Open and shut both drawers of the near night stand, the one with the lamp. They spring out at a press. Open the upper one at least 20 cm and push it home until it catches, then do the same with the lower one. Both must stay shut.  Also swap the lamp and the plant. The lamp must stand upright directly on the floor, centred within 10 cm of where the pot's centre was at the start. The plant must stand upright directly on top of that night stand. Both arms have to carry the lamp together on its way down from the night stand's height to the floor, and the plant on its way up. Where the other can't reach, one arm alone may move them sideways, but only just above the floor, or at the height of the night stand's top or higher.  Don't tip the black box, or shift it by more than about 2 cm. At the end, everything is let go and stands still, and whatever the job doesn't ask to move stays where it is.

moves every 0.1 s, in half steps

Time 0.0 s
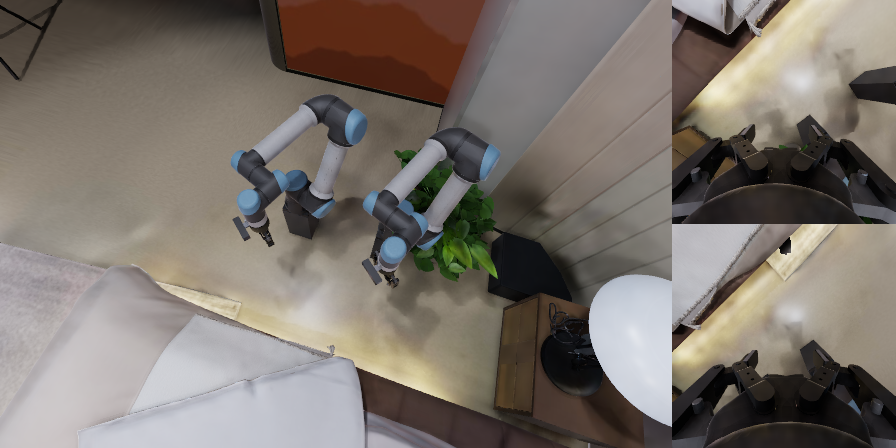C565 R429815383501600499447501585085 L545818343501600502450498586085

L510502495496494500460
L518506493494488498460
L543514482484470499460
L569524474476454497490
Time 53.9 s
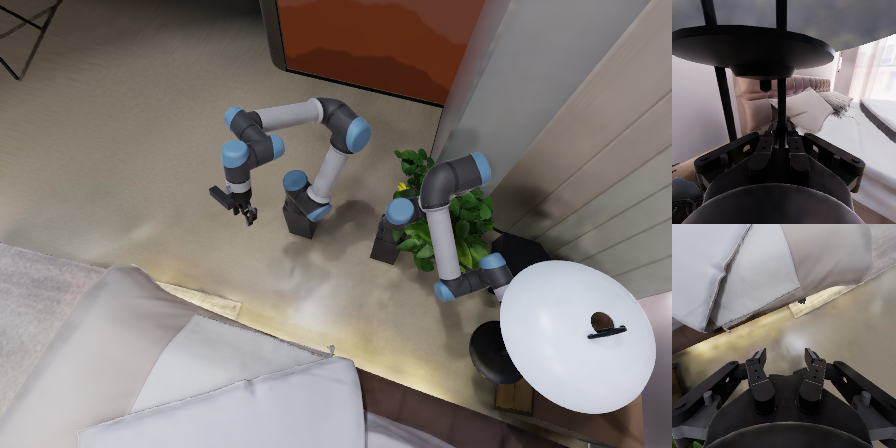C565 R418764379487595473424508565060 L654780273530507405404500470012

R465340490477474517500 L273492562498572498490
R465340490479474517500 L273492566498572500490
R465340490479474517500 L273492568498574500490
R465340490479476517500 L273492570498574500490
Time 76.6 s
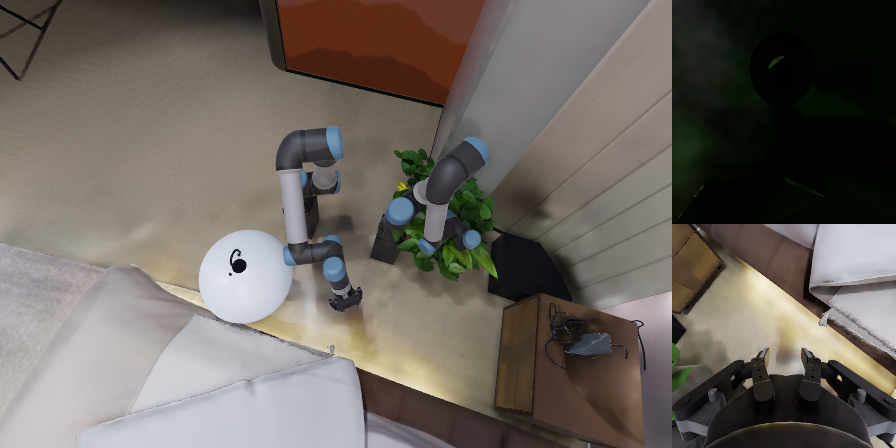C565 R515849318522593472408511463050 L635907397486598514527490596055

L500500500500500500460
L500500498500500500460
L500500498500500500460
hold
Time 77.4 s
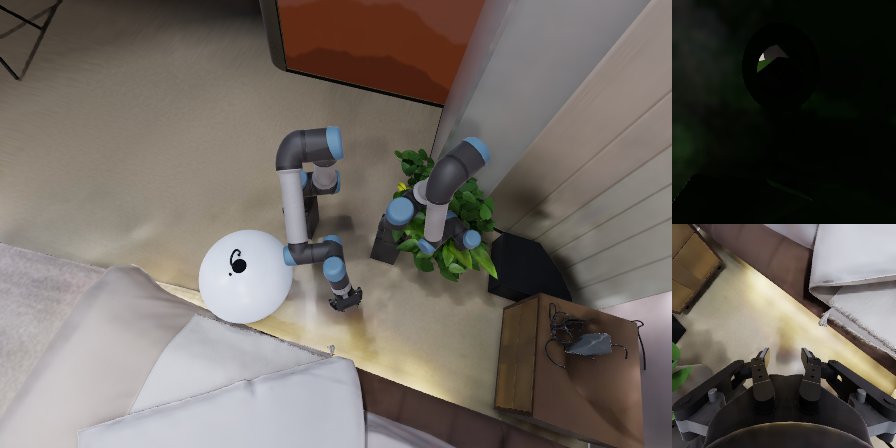C565 R515849318522593472408511463050 L635907397486598514527490596013

L500498498500500500488
L500496498500500500488
L502496498500500500488
L502496498
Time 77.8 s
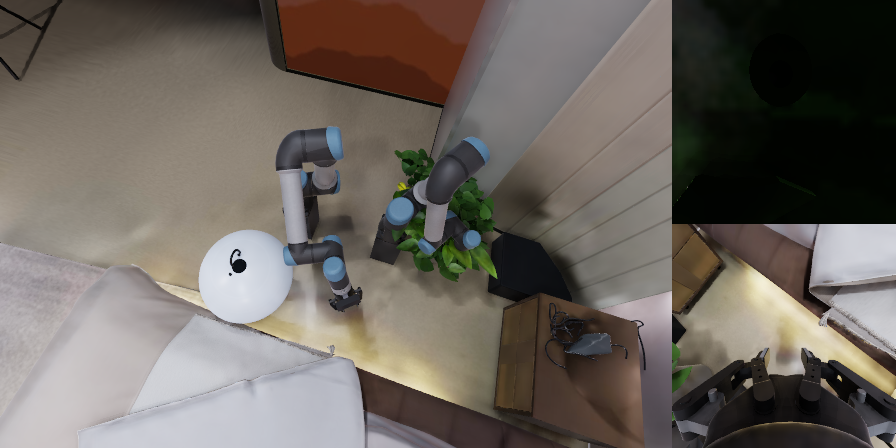C565 R515849318522593472408511463050 L635906398486598515527489596013

L502496498
L502498496
L502498496
L502498496
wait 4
L500500500
L500498502498500500490
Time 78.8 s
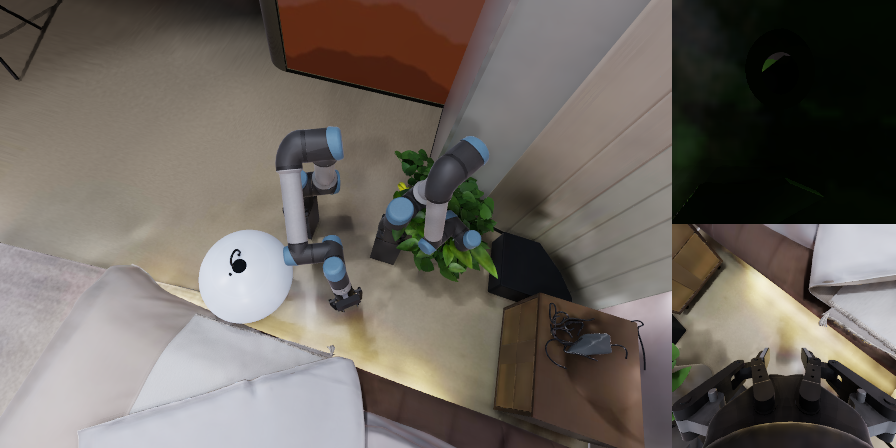C565 R515849318522593472408511463050 L635906397486598515527489596012

L500492502494500502490
L500488504492500502490
L495486480490500505490
L486486457492500504490
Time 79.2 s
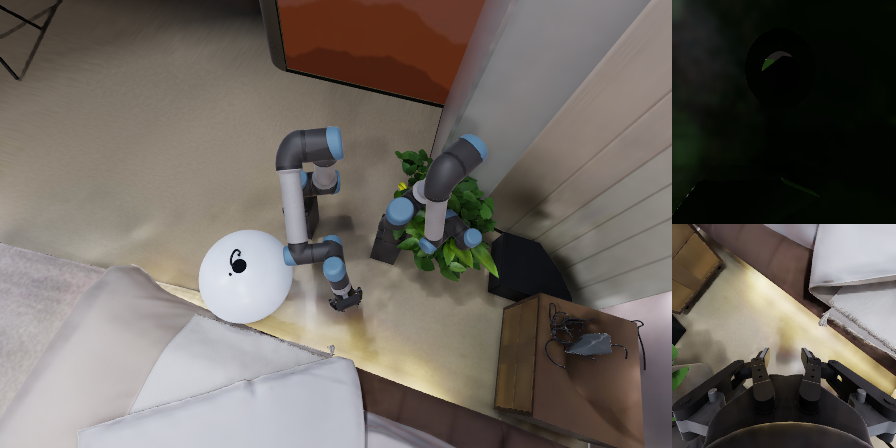C565 R515849318522593472408511463050 L635905396486598512527492596012

L478490429494500502490
L473494409
L469498395
L466500390
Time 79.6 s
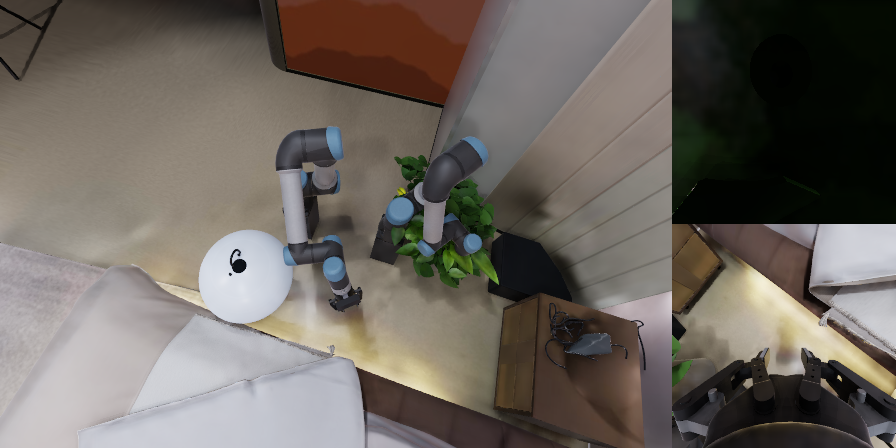C565 R515849318522593472408511463050 L633904386485598510527495596012

L464500386
L464502386
L464502384
L464502386
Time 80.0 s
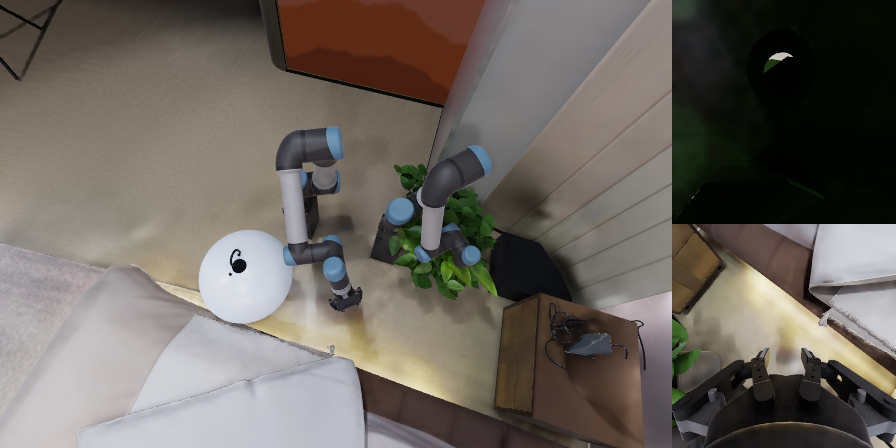C565 R515849318522593472408511463050 L629903372485598509527495596012

L464502386
L464504386
L464504386
L464504386
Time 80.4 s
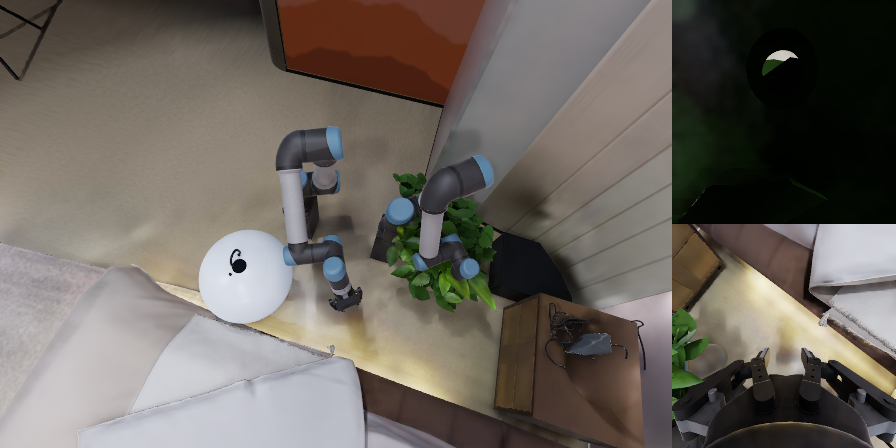C565 R515849318522593472408511463050 L625903358485598509527495596012

L464504386
L464504386
L464504386
L464504386
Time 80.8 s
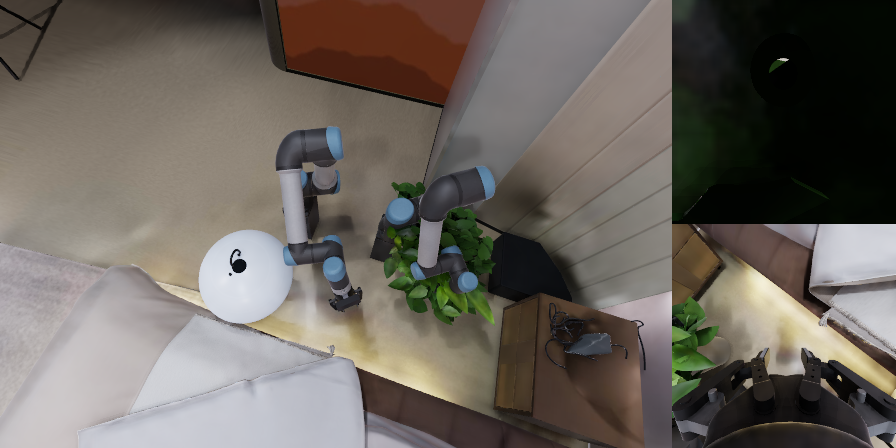C565 R515849318522593472408511463050 L621903344485598509527495596012

L464504386
L464504384
L464504384
L464504384
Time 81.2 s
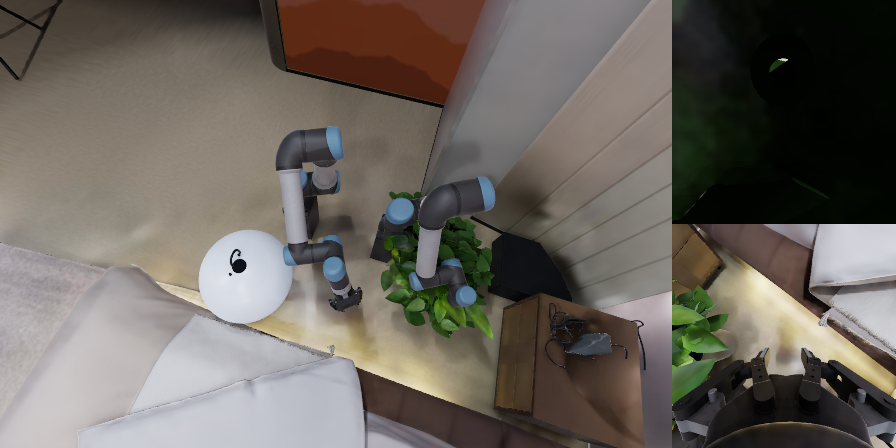C565 R515849318522593472408511463050 L617903330485598509527495596012

L466504386
L466504386
L466504386
L466504386
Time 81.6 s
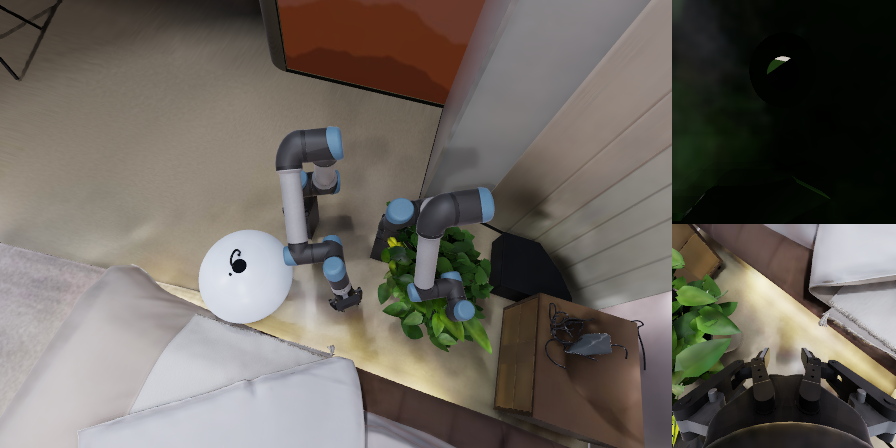C565 R515849318522593472408511463050 L613903316485598509527495596012

L466504384
L464504384
L464504384
L466504386
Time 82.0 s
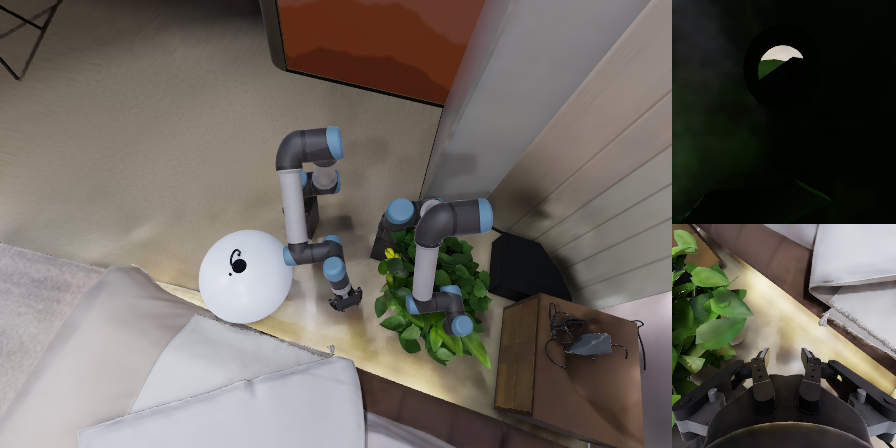C565 R515849318522593472408511463050 L609903304485598509527495596012

L466504388
L468504392
L471504397
L471504403
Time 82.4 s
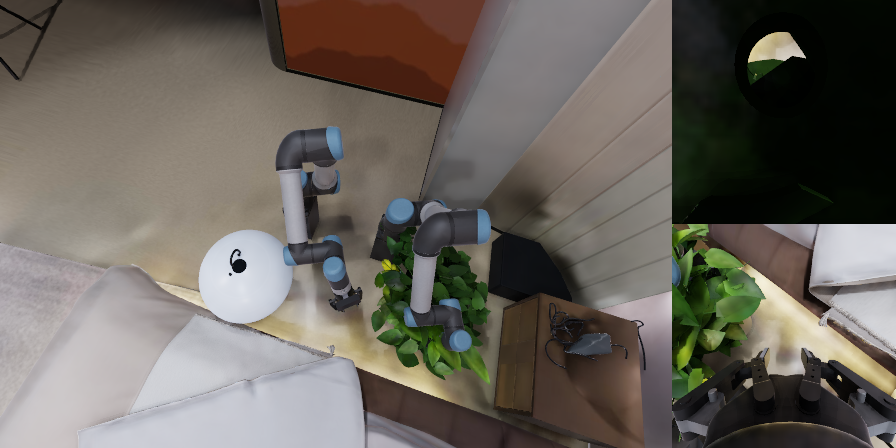C565 R515849318522593472408511463050 L605903288485598509527495596011

L476506417
L478508427
L486510453504500500490
L491512472506500500490
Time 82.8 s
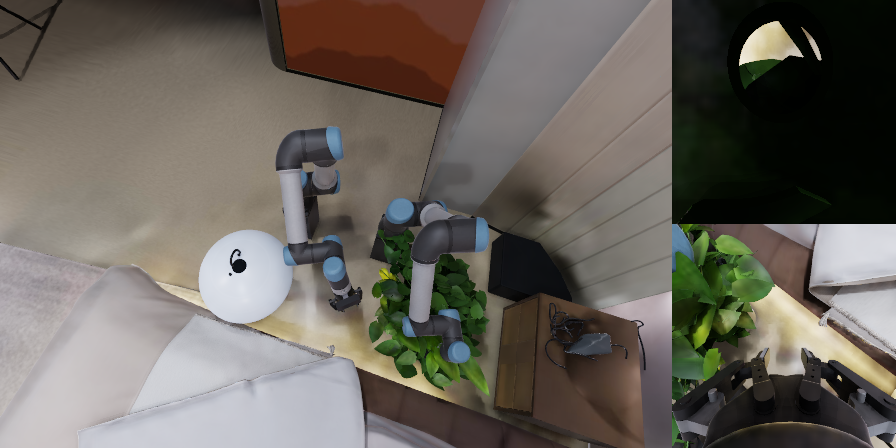C565 R515849318522593472408511463050 L602904280485598509527495596011

L495512488506500500490
L498512498506500500490
L500510502
L500508504
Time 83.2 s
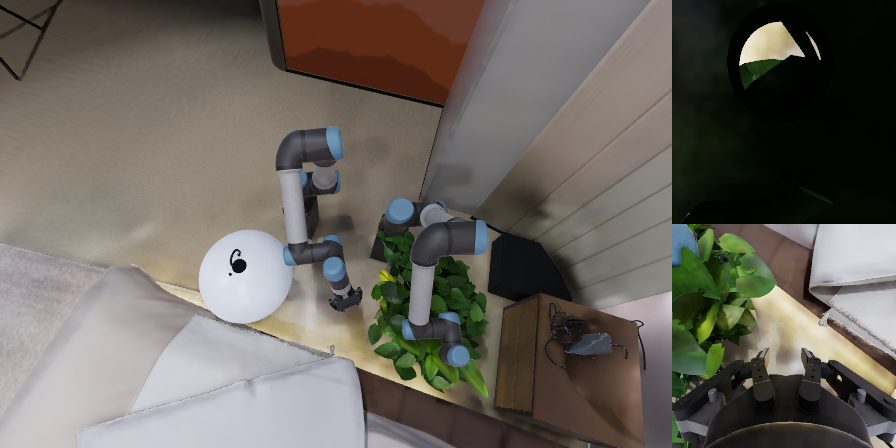C565 R515849318522593472408511463050 L602904278485598511527493596011

L500508504
L500508504
L500508504
L500506504
L500506506
L502504506
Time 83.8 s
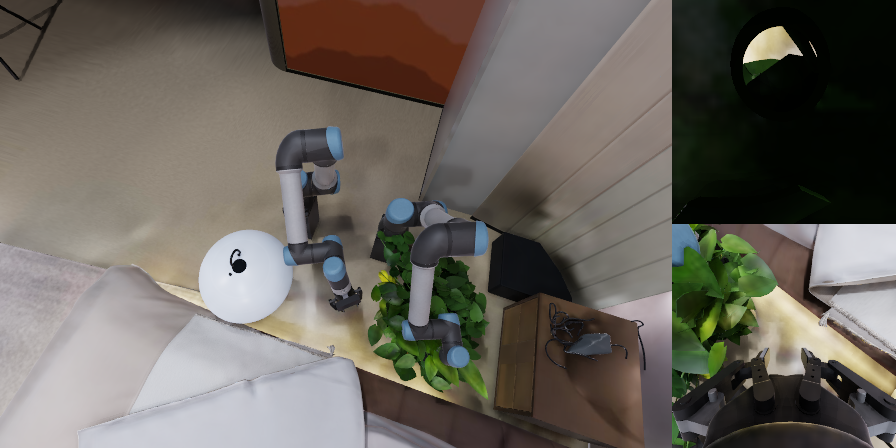C565 R515849318522593472408511463050 L602905278485598512527492596011

L502504504
L502502504
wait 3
L502500502500500500539
L502500502500500500539
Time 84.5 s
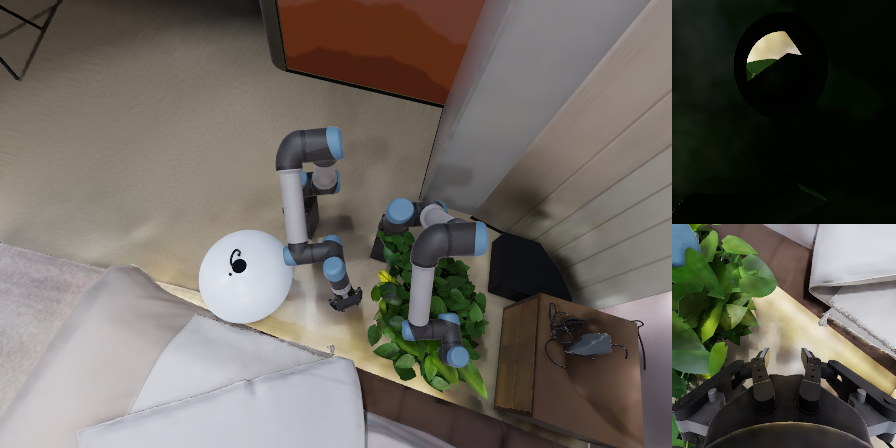C565 R515849318522593472408511463050 L602905278485598512527492596011

L504486500500500500539
L506474498500500500539
L514434493500496498531
L519394489500492498515
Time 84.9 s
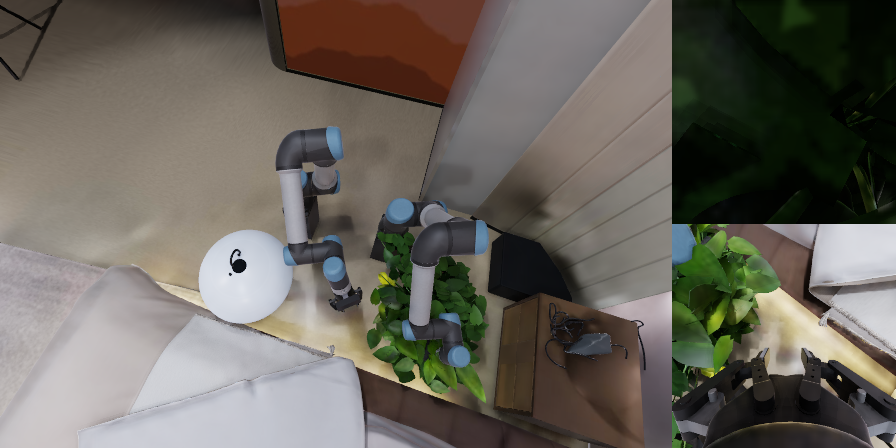C565 R515849318522593472408511463050 L602904279485598513527491596049

R510506497 L536392500500466494500
R520512495 L551404515502438492500
R549530485 L564428531503414490500
R575546478 L570450542503398488500
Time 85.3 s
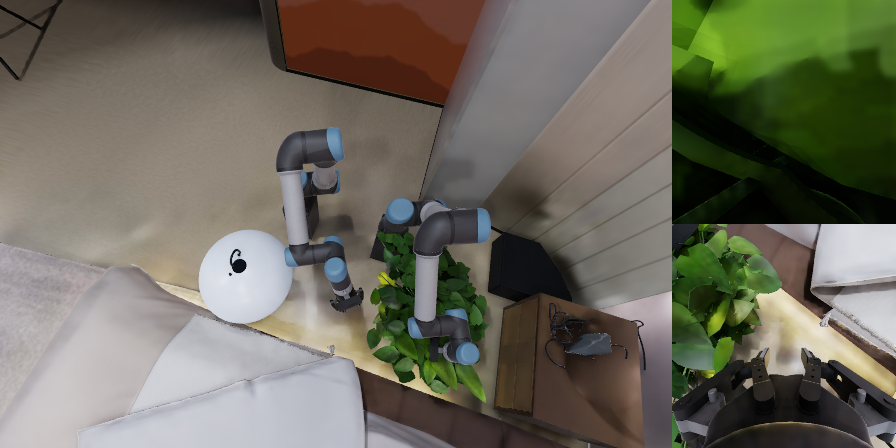C565 R517851317522593472408511463050 L608892281486598512506489599050

R607566468 L575464550503390486500
R630582461 L575474554503386486500
R648592456 L573480558499384488500
R656598454 L571484562497384490500
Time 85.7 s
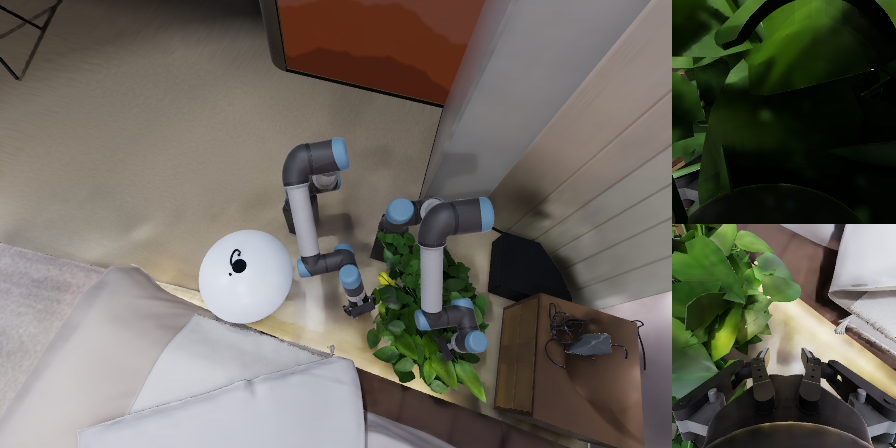C565 R531860313522593472408511463050 L617889288487599507460488591050

R662602454 L564492567488384497500
R664604453 L558498573478386501500
R666604453 L552506577468388506500
R666604453 L546512582460390508500
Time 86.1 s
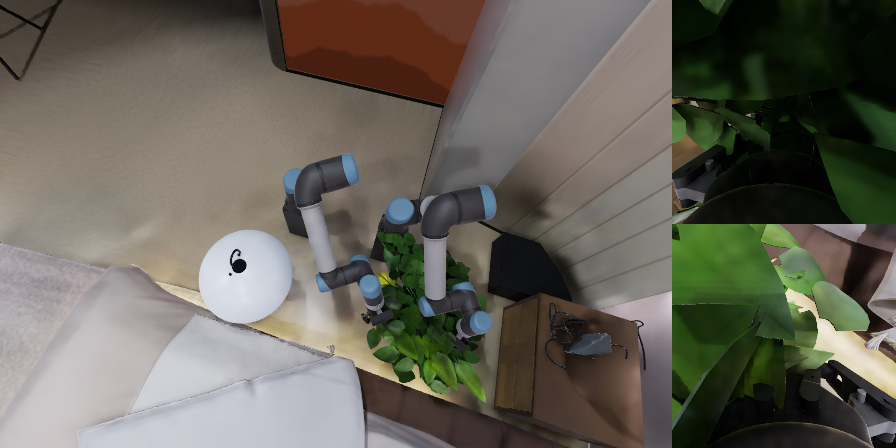C565 R550871307522593472408511463050 L624890297487599494423494563050

R666604453 L542514584454392510500
R664606455 L541514586450392511500
R648604458 L539514588449394513500
R630604459 L539514588447394513500
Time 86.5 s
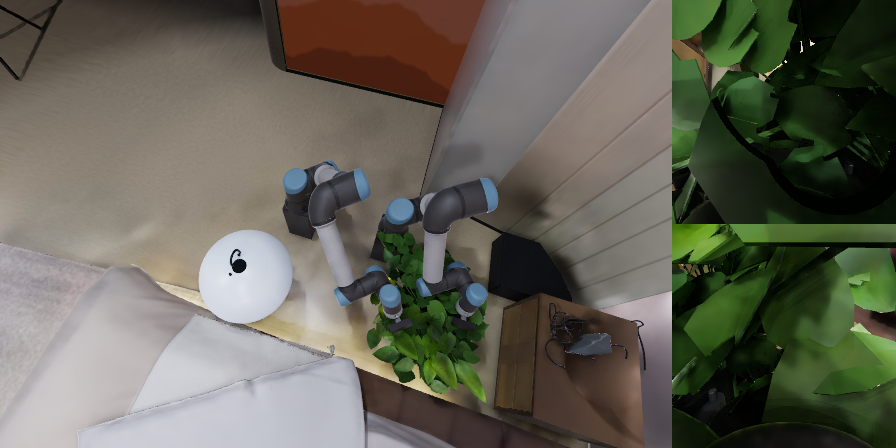C565 R569883301522593472408511463050 L629893307492595470403499523050

R600598465 L539514590447394513500
R577592470 L541516590449394513500
R553582475 L538530570454406510500
R537572480 L537542548460420510500
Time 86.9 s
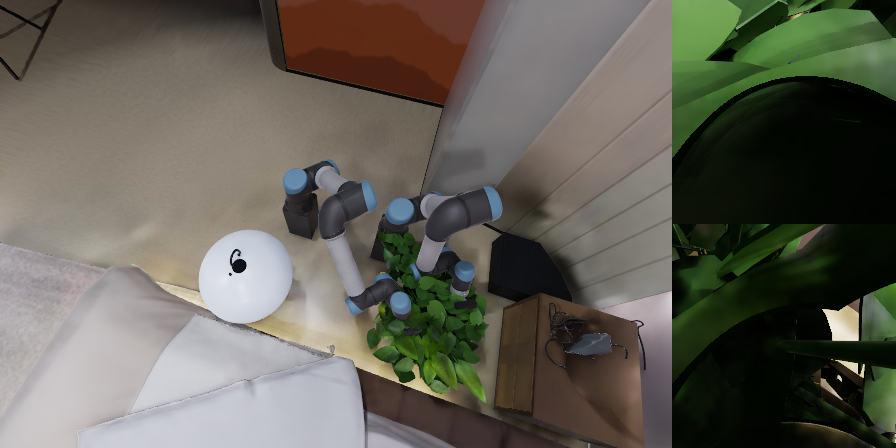C565 R579894297522593472408511463050 L634896317505587450402495481050

R525566483 L529548519472444505500
R519562485 L522548499482466505500
R515556485 L515546483490482503500
R513552487 L509544476494492500500
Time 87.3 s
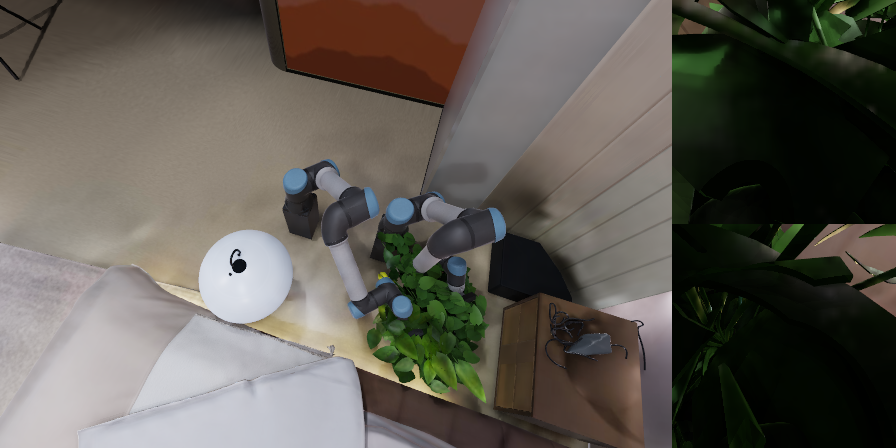C565 R582901295522593472408511463050 L637902319513582445407490464050

R511542489 L507536474
R510534493 L503528476
R506522496 L501518480
R504514498 L499510484
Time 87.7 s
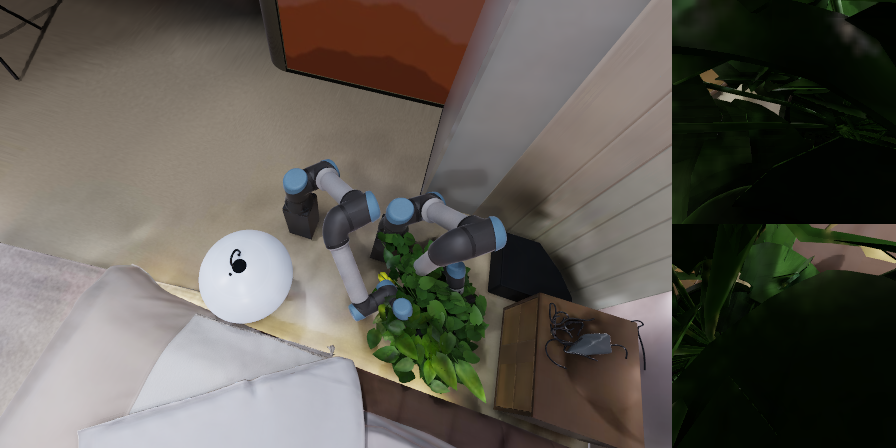C565 R582905294522593472408511463050 L638906317514582444407490463050

R504510500 L499504488
R502506502 L499502490
R502506502 L499500490
R502504502 L498498492
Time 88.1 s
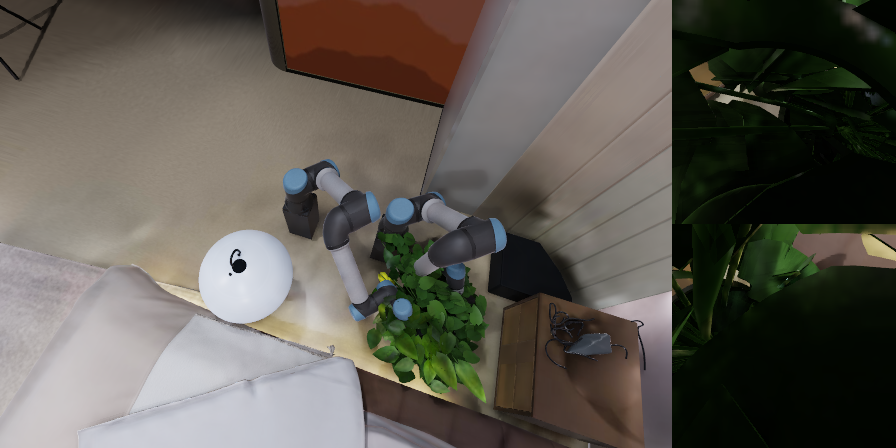C565 R583906294522593472408511463050 L638906316514582444407490463050

L498498494
L498498496
hold
hold
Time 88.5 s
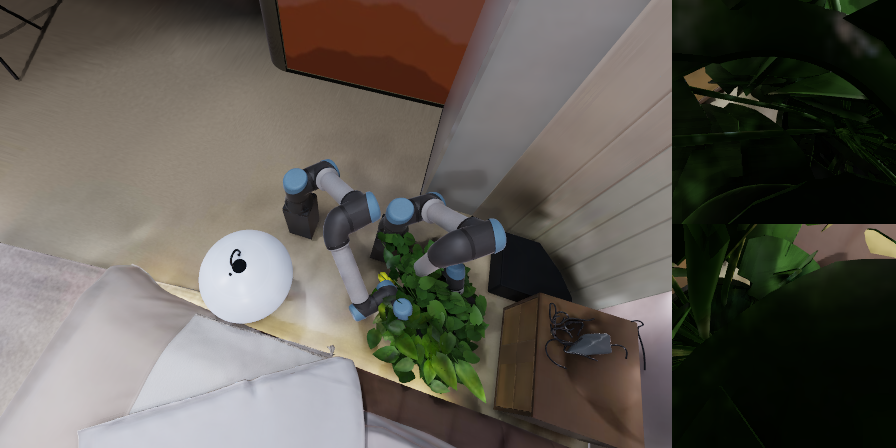C565 R583906294522593472408511463050 L637906315514581444407490464050

hold
hold
R500500500500500502460 L502500502502500500460
R500500500500500502460 L502500502502500500460
R500500500502500502460 L502500502502500500460
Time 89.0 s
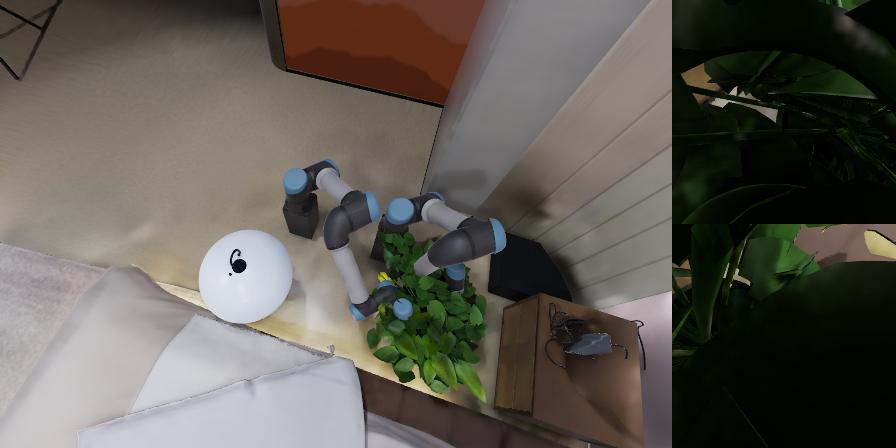C565 R583906294522593472408510463042 L637906315513582444407490464044

hold
R500500500502500500465 L502498500500500500462
R500500500500500500479 L502498500498500500478
R498502500500502500489 L502498500498500500488
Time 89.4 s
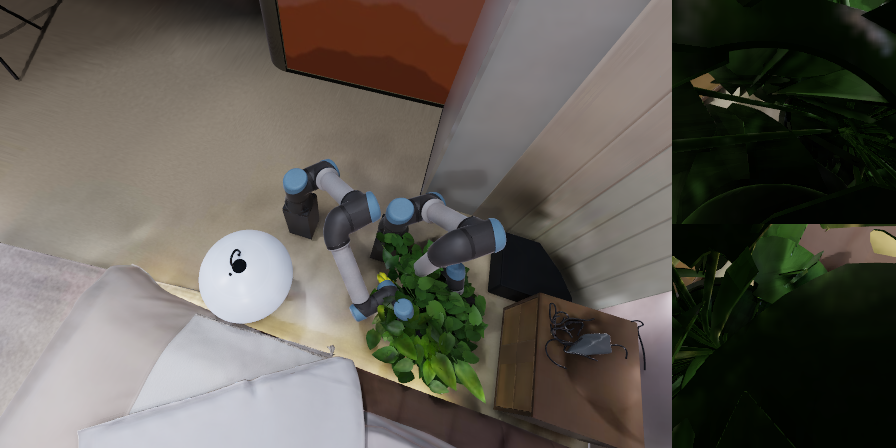C565 R583906294521594472408510463011 L637906315513582444407490464012

R498502500500500500489 L502498500498500500488
R498502500500500500489 L502498498498500500488
R498500500
hold
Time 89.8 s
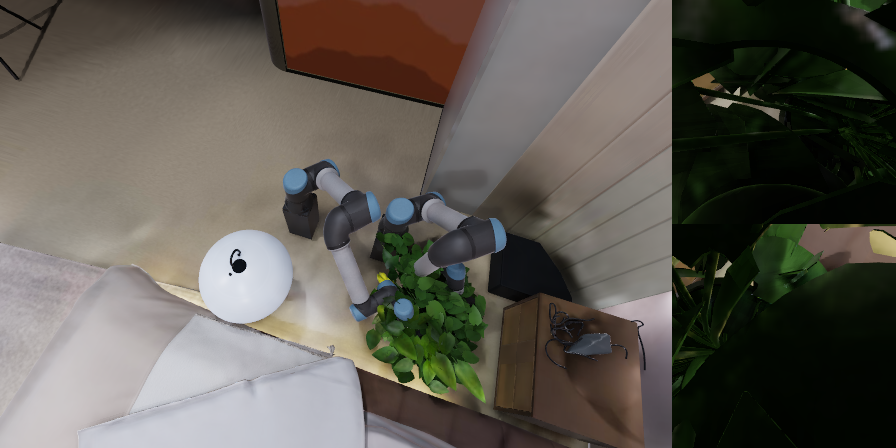C565 R583906294521594472407510464011 L637906315513582444407490464012

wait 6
R498494500 L500492500
R498488500 L502486500
R498470500 L502470500
R498454498 L502452500
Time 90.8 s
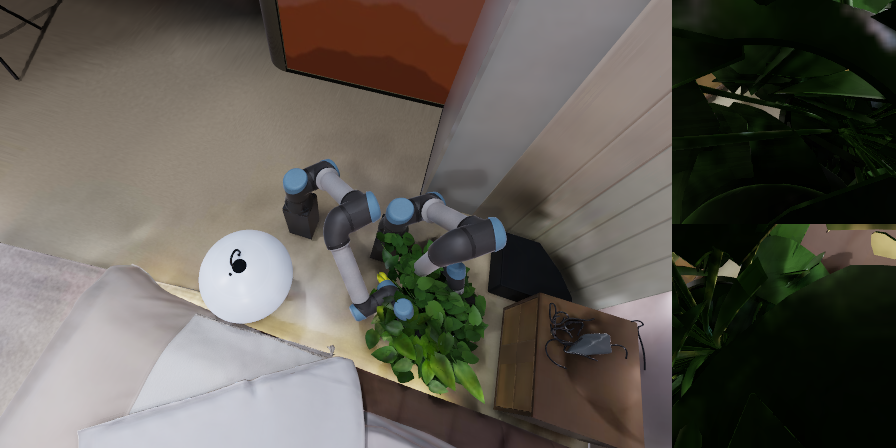C565 R583906295521594473408510463012 L637905315513582444407490464012

R498424498 L500428500
R500398494 L500406500
R500372492 L500386500
R502356492 L500370500
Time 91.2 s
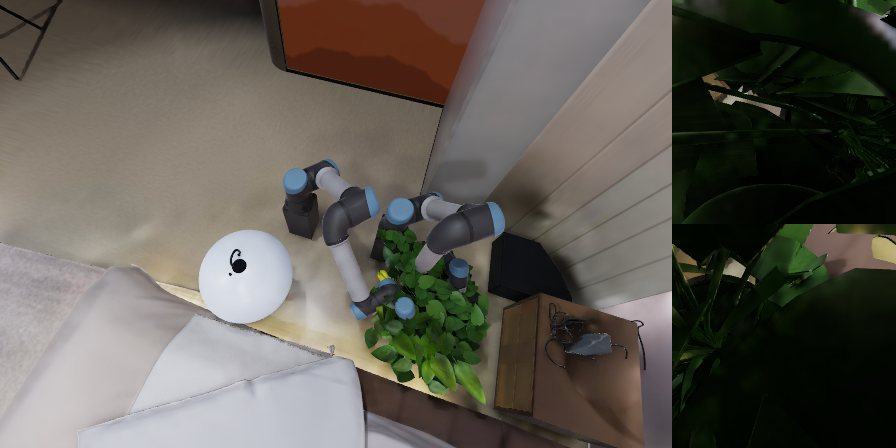C565 R583898295521594474408510463012 L638895315513582444407490464012

R502344492 L500360500
R502336492 L500354500
R501332490 L500350500
R501330490 L500350500
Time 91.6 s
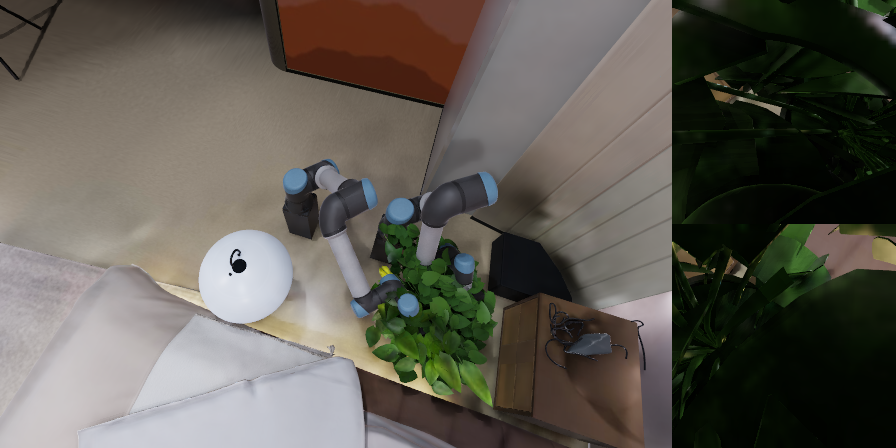C565 R583882295521594474408510463012 L638879315513582444407490464012

R501334490496502496490 L500348500502498496490
R501340490498502492490 L500348500
R501348490499502488490 L500348500503498490490
R501358490501502484490 L500346500505500486490
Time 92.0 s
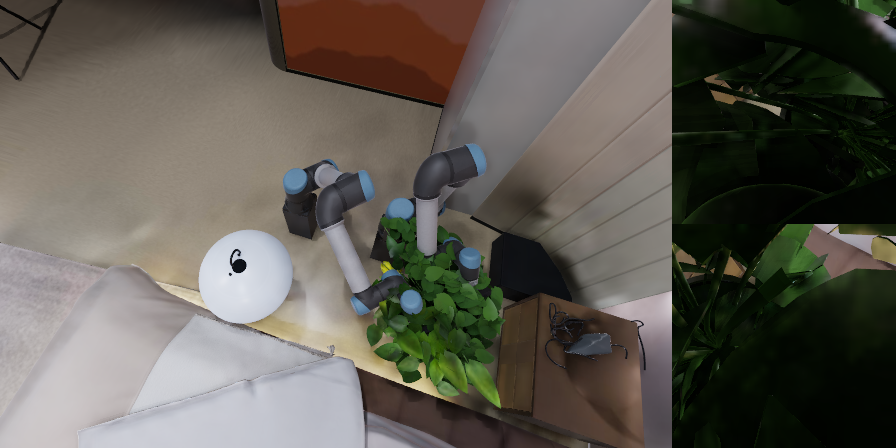C565 R583866295523594475408512463012 L638862315515582445407492463012

R504368492503502480490 L500346498507500480490
R506376492505502476490 L500346498509500476490
R508386492506502470490 L500344498509500472490
R510392493508502466490 L500344498510500467490
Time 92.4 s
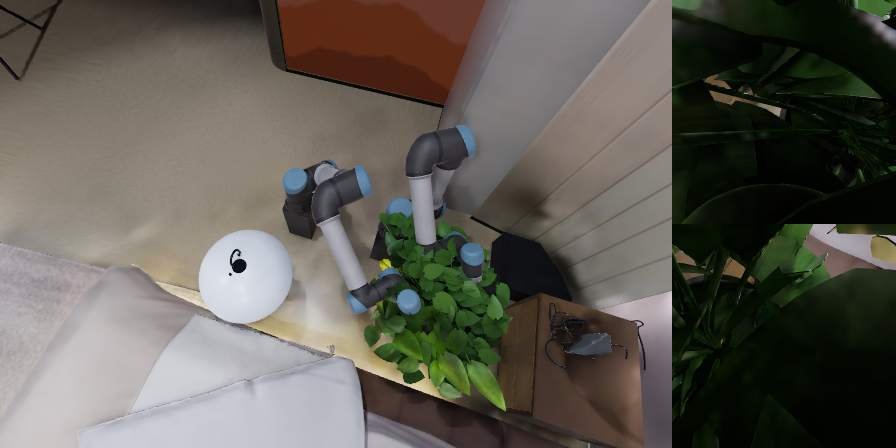C565 R584854295531593478409522464012 L638845315522583448407502463012

R514400495510502463490 L502344500512500463490
R516404497510502461490 L502342500514502461490
R520408499512502459490 L502342500514502459490
R524412501512502457490 L502340500514502457490
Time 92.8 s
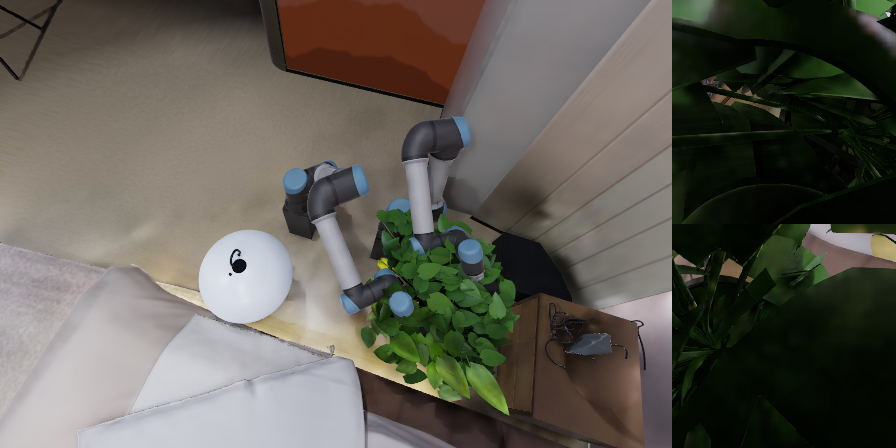C565 R586845296545588483414538466012 L638828315534581453408518464012

R528414503514502455490 L502340500516500455490
R532416506514502455490 L502340500516500455490
R536414508514502455490 L502338500516500455490
R539414510514502455490 L502338502514500455490
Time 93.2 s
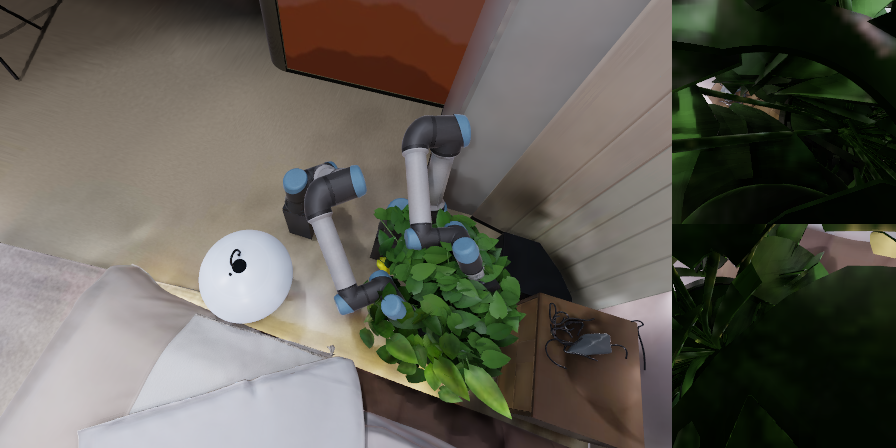C565 R591837297560579489422555470011 L639810315548577459413536466012

R541410512514502457490 L502336502514500457490
R543406512512502459490 L502336502512500459490
R543400514512502461490 L502336502512500461490
R541396514512502463490 L502336502510500463490
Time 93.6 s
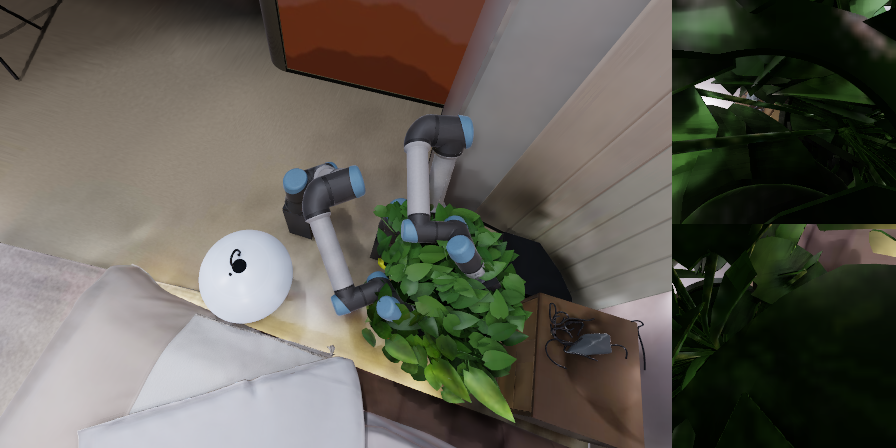C565 R596828299572569493432569474011 L639793315561571464420552470012

R539386512510502467490 L502334502510500467490
R537380510509502472490 L502334502508500470490
R530378508507502476490 L502340502507500474490
R524378507505500482490 L500346502503500480490
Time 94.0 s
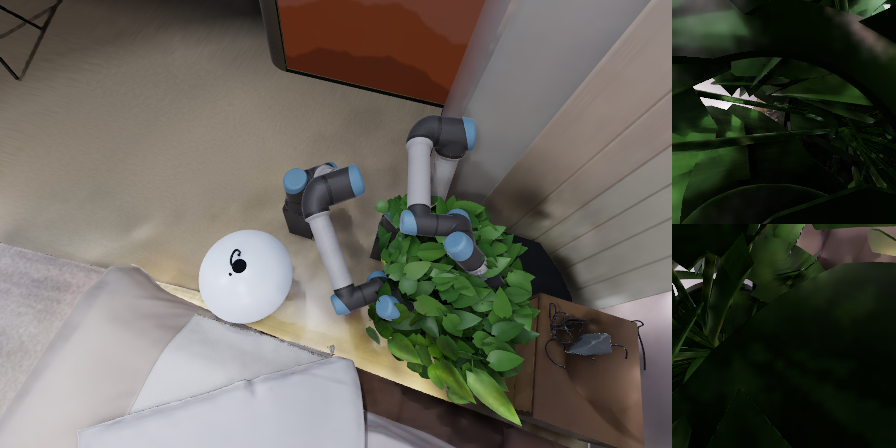C565 R601816301580560496441578478011 L639776315569565467427563473012

R518388505503500486490 L500364502501500484490
R512398503501500490490 L500380502499500488490
R506418502 L502404502500500492490
R504434500 L502426502498500494490
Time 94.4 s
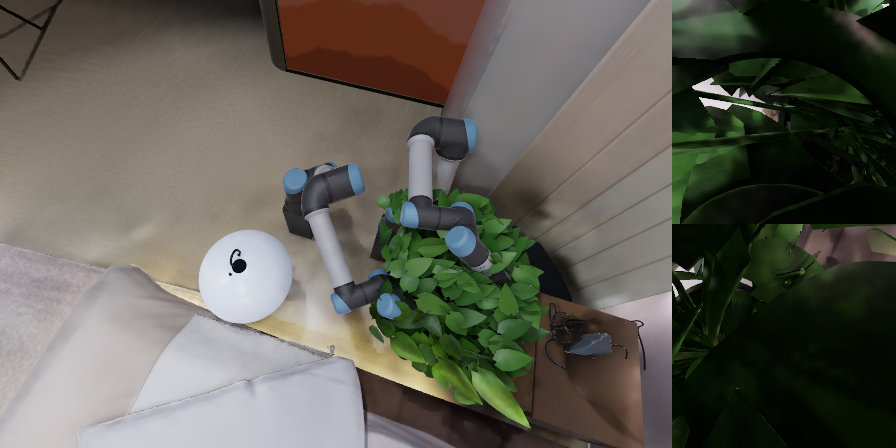C565 R602805301583556496445581479011 L639763315571562468430566474012

R502454500 L502446500
R500468500 L502462500
R500478500 L500472500
R500484500 L500478500
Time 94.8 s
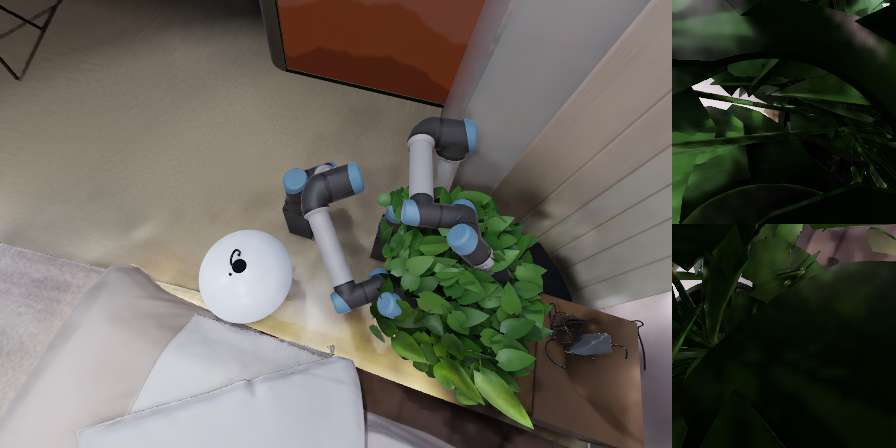C565 R603802301583555496445581479011 L639760315572562468430567474012

R500486500 L500480502
R500488500 L500480502
R500488500 L500482502
R500490500 L500482502
R500492500 L500482500
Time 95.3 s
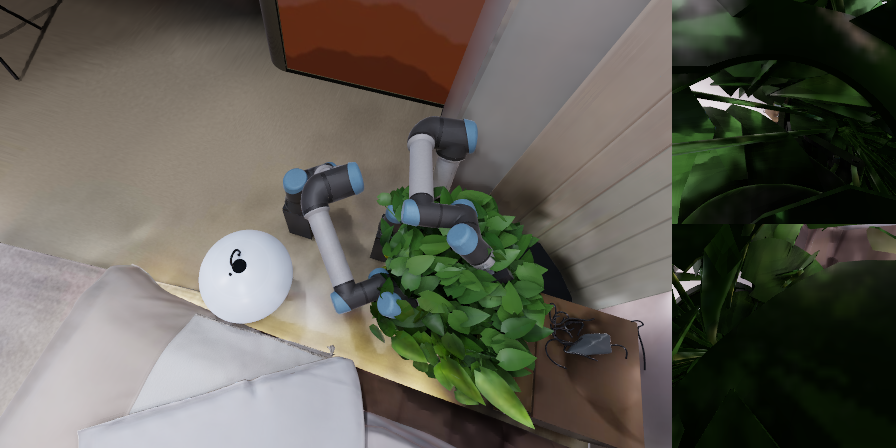C565 R602801301583555496445581479011 L639759315572562468431567473013

R500494502 L500484500
R500496502 L500484500
L500486500
L500486500
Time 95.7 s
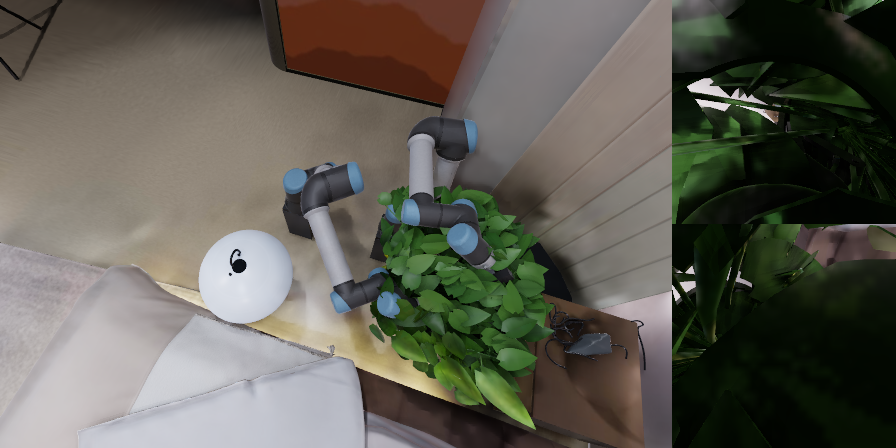C565 R602801301583555496445581479011 L639759315572562468431567473013

L498486500
L498488500
L498488500
L498490500
L498490500
L498490500
L498490500
L498490500
L498490500
L498490500
L498490500
L498490500
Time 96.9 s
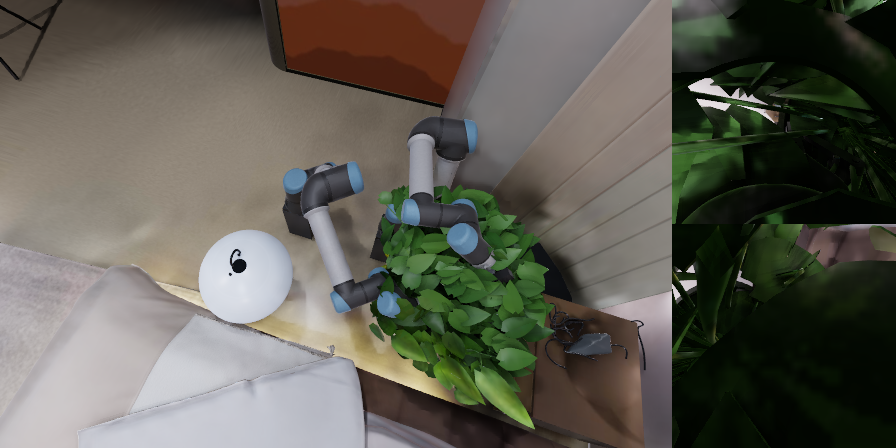C565 R602800301583555496445581479011 L639758315572561468431567473013

R500500500500500502539 L498490500
R500500500500500502539 L498490500
R496496498500500500539 L498488500
R490492499500500500539 L498486500
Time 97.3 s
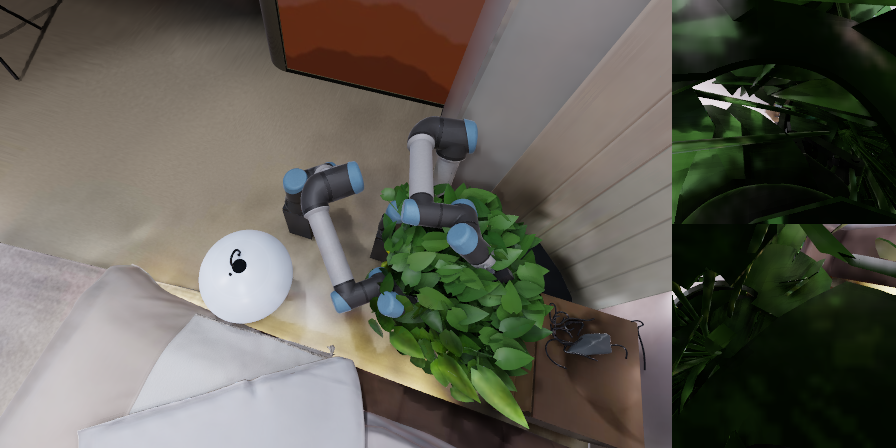C565 R603801302583556496445581479030 L639758315572561468431567473012

R458470498500500500528 L513484483
R426450500500502500513 L526484465498498500490
R392434504500502504500 L551486435498494500490
R368422507498502506500 L570490412498492500490
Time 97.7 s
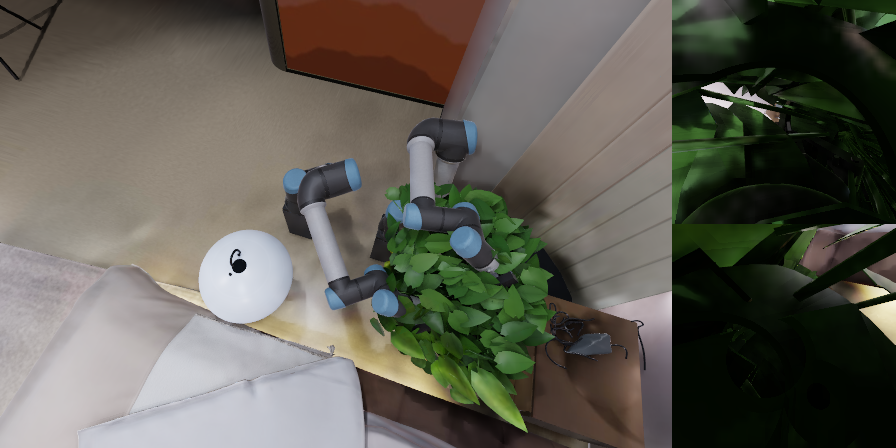C565 R596796302583556496445580478050 L642758311572562469431567473011

R335426519493502526500 L585494393498488498490
R307432528488502545500 L594496383498488498490
R280444541483504567500 L600498377498486498490
R262454550480504583500 L604500374498486498490
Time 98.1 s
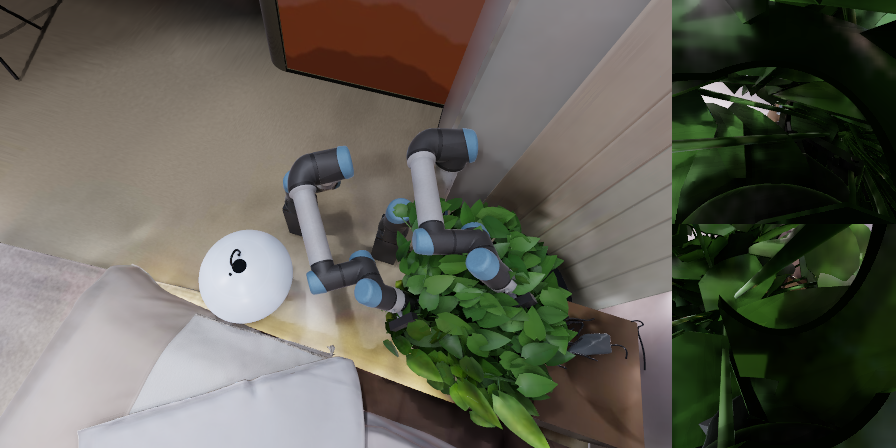C565 R575788305573568493432570476050 L652759298574561472433567470011

R249460559479506591500 L604500372498486500490
R241462564479506595500 L604500372496488500490
R239462570481510591500 L604500372496488500490
R237464574482512585500 L604498372496488498490
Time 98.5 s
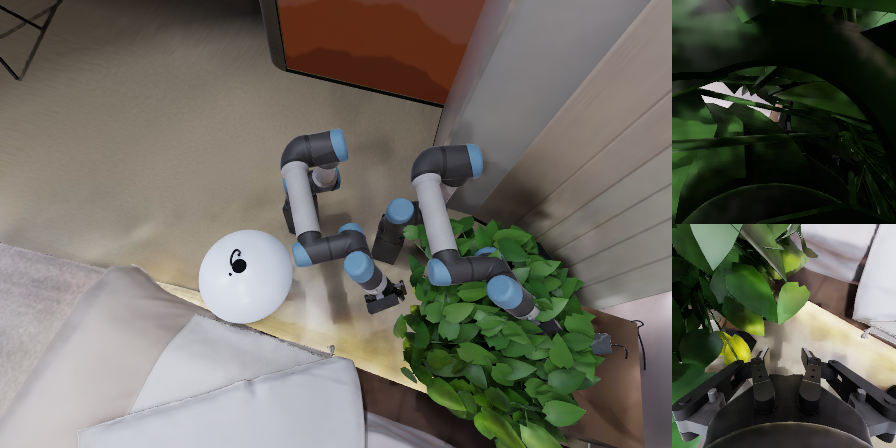C565 R545783312542589484411537473050 L664760282575562476434567467011

R240466580488518575500 L604498374496486498490
R240468584491522565500 L604498374498486498490
R244470591495528550500 L604498374498486498490
R247472595496532540500 L602500377498486498490
